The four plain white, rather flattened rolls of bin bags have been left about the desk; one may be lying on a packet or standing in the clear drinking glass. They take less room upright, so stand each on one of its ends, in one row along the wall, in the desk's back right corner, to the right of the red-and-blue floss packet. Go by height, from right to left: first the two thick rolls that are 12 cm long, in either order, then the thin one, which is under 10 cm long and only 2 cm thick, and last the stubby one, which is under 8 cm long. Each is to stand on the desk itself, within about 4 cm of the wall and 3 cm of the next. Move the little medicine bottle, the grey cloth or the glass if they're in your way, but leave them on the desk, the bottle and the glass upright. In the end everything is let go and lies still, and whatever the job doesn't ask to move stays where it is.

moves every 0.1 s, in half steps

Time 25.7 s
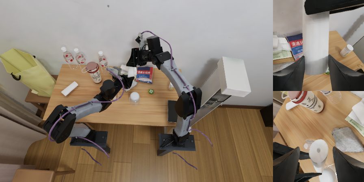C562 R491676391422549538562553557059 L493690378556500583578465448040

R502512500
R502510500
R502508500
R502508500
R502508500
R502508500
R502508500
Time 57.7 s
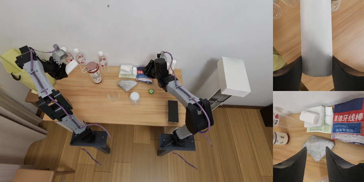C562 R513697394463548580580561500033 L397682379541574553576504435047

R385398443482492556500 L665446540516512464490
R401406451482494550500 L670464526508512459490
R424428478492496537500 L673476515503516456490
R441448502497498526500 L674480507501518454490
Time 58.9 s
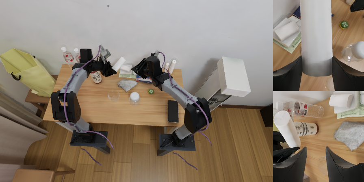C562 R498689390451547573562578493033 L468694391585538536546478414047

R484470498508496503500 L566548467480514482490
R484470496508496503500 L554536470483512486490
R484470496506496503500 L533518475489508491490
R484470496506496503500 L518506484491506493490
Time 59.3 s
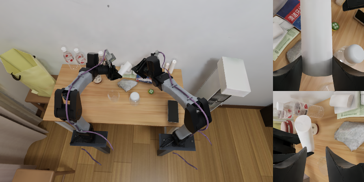C562 R498689390450546573562578493033 L476700388589535530541470414047

R484470496506496503500 L507502491494504495490
R484470496506496503500 L507500493496504496490
R484472496506496503500 L505500492
R484472496506498503500 L505500494
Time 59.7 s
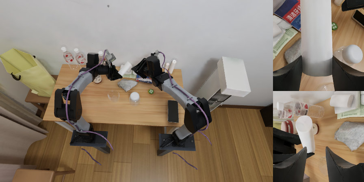C562 R498689390450546573562578493033 L476700388589535529540468414047

R484472496506498503500 L505500494
R484472496506496503500 L505500494
R486472497506496503500 L505500494
R486472497506498503500 L505500494
R486472498506498503500 L504500496
R486472498506498503500 L502502496
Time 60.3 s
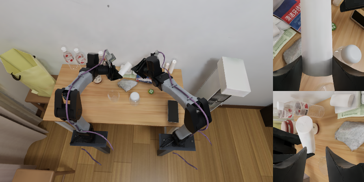C562 R497689390450546573562578493033 L476700387590534528539467414047

R486472498506498503500
R486472498506498503500
R486472498506498503500
R488476497506498503500
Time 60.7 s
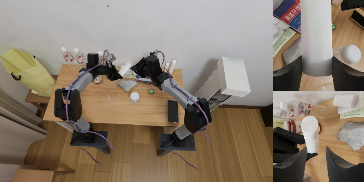C562 R496687389449545573562579495033 L476700387590534527539467414047

R494486497
R498492498
R500492500
R500492500
R500492500
R500492500
R500492500
R500492498
R500492500
R495494506502500500527
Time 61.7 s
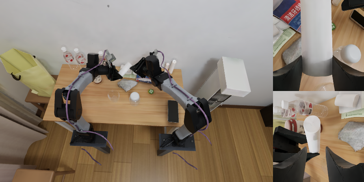C562 R495686389449544573562579496039 L476700387590534527539467414047

R489494511502498500527
R480500522500498500516
R473510529500496498500
R470520535
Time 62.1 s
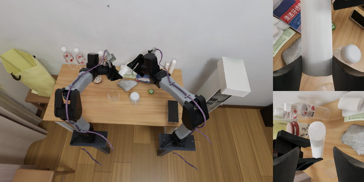C562 R492686393448544573561579496060 L476700387590534527539467414047

R468524537
R472520533
R475518527
R482514520
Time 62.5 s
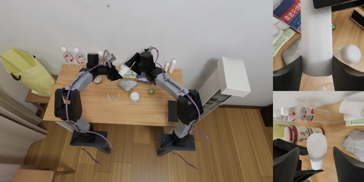C562 R488689399448544573562579496060 L476700387590534527539467414047

R484510516
R491508511
R495504506
R498504504
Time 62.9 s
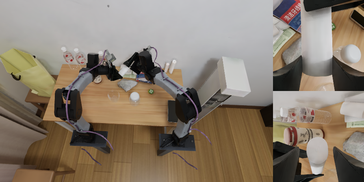C562 R487690400448544573562579497060 L476700387590534527539467414047

R500506502
R500506502
R500508502
R500508502
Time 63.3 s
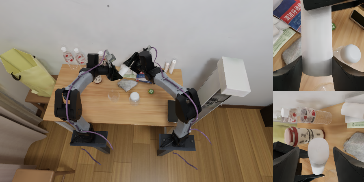C562 R487690400447544573561579497060 L476700387590534527539467414047

R500508500
R500508500
R500508502
R500508502
R500508500
R500508500
R500508500
R500508500
R500508502
R500508502
R500508502
R500508500
R500506500
R500506500
R500506500
R500506500
R500506500
R500506500
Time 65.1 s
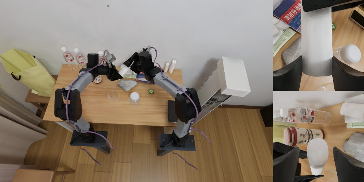C562 R487690400447544573562579497060 L476700387590534527539467414047

hold
hold
R500502498498500500460
R500502498498500500460
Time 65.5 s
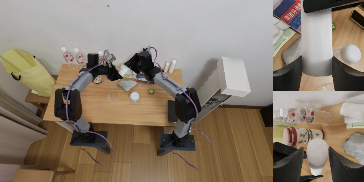C562 R487690400447544573562579497044 L476700387590534527539467414047

R500502500498500500460
R498500498498500502473
R498498498498500502473
R498498498498500502473
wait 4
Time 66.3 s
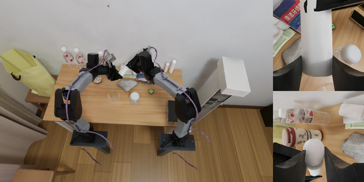C562 R487691401448544573563578497028 L476700387590534527539467414047

L500500500500500500528
L500500500500500500528
L500500500500500500524
R498494502
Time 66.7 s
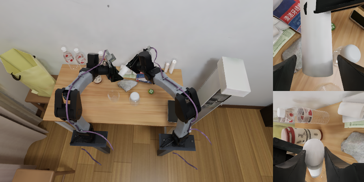C562 R487692400448545573563578496028 L476700387590534527538467414074

R498494502
R500494502
R500494502
R500494502 L478494496
R500494502 L457486489500500502500
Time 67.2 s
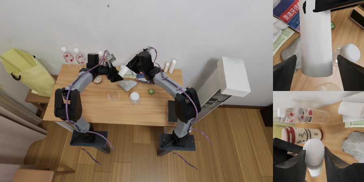C562 R487692400448545573562578496028 L476701386590535525538464415074

R519488510 L444482480506502515500
R538482518 L435470485521502526500
R572476524507500495490 L468468499543510549500
R605468531515504490490 L493480513557514567500
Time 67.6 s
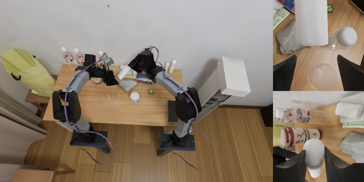C562 R492692402448547572563578495028 L470703379585548521539469414074

R632462522526506481490 L507494529558520581500
R646454506535506474490 L508504539553520586500
R654462490538508466490 L503498563553520588500
R657478485539510458490 L502504573549520590500
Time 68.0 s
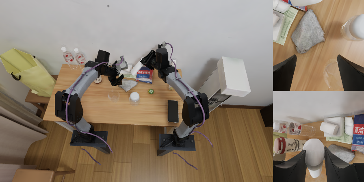C562 R514686405457540581571571503028 L477703381565573522528504404074

R656500487535512452490 L503508583546522592500
R660514491532514447490 L502504591547526590500
R661526499530516445490 L507504603549528588500
R662534505528518443490 L510508612549530588500
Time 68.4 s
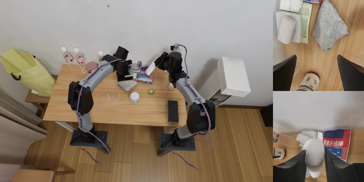C562 R537686406471532590585553508028 L484707392535589529502530405074

R660542509524518442490 L514520616543530585500
R658548509520520444490 L513528618538530580500
R656552509516520443490 L503532607525522565500
R652562506510520445490 L494530592515514548500
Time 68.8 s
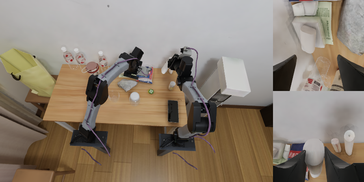C562 R561689411488522597596529505028 L490716407509593536473537411074

R644578507504520446490 L486518571507506531500
R634590504499520450490 L484512557504502519500
R602592509496514461490 L484500536505498511500
R575590514493512471490 L483492526505496507500
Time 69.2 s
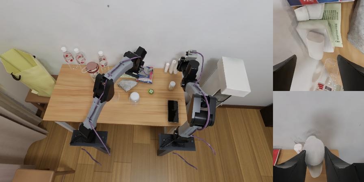C562 R579698415500518598600508498028 L492720413502594535466534412074

R545580513492508481490 L478486520506496505500
R531570511493506487490 L478486518506494505500
R526544501495506491490 L478490518506494505500
R525528493495506493490 L478490518506494505500
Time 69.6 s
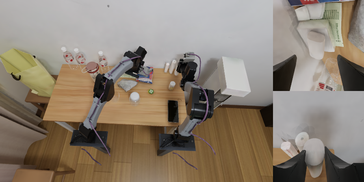C562 R581707419501520598600503498028 L492720413502594535465534413074

R523514490496508496490 L478490518506494505500
R523512490498508496490 L478490516506494505500
R523512490498508496490 L478490516506494505500
R521512490498506496490 L478490516506492503500
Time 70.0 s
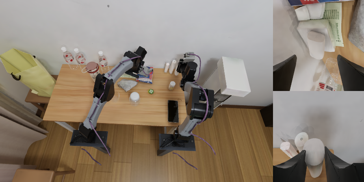C562 R581707419502520598600503498028 L492720414502593535465534413074

R521512488496506496490 L478490516506492503500
R521514488496506496490 L478490516506492505500
R521514490496506496490 L478490516506492505500
R521514488496506498490 L478490516506492503500
R521512488496506498490 L478490516506494503500
R521514490496506498490 L478490516504494502500
R521512490496506498490 L478490516504492502500
R521512488496506498490 L478490516504492502500
R521512490496506498490 L478490516506492503500
R521512490496506496490 L478490516506492503500
R521512490496506496490 L478490516504492502500
R521512490496506498490 L478492516504492502500
R521512490496506498490 L478490516504492502500
R521512490498506498490 L478490516504492502500
R521512490498506498490 L478490516504492502500
R521512490498506498490 L478492516504492502500
R521512490496506498490 L478492516504492502500
R521512490496506498490 L480494514504494502500
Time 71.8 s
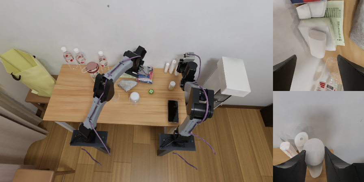C562 R581707419502520598600503498028 L491719414502593536465534413074

R521512490496506498490 L483494512504494504500
R521512490498506498490 L485494510504494504500
R521512490498506498490 L485494510504494502500
R521512490496506498490 L485496510504494502500
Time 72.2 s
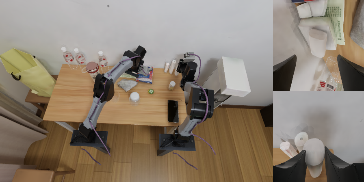C562 R581707419502520598600503498028 L491719414502593536465535413074

R521512490496506498490 L485498508504494502500
R526514497498508496490 L480508516502494502482
R532516505498510496490 L477518524500494502482
R538520520498510496490 L474540535498494504490
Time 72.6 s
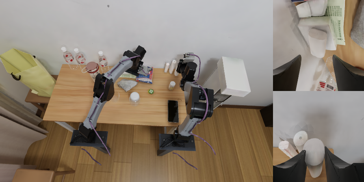C562 R581709419502521598600503497028 L490720415501593536466534412056

R543516535500512496490 L473556543496494504500
R546516539503512494490 L476558540493494505500
R545522535503512494490 L480550534494496503500
R540530520500510496490 L487532525494498501500
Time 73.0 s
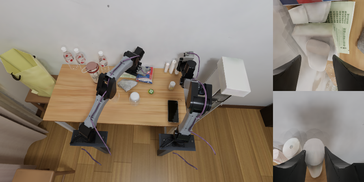C562 R584714426504521598600503495028 L487730421497595532467529410056

R533532508500508496490 L490520517
R530524501500508496490 L493508513
R526518499500508496490 L493502509
R526512497500508496490 L497500508
